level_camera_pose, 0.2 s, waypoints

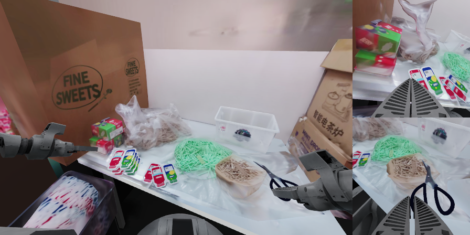R 350 440 325, -15 80 58, 97 0 25, 9. L -399 451 561, 51 57 65, 86 -33 -39, 0. Base. Camera 587, 0 44 90, 100 0 0
R587610331485580558597500525009 L400613390551557565586467461000 B500500500

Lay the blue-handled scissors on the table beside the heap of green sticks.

R574611332479580556594501534000
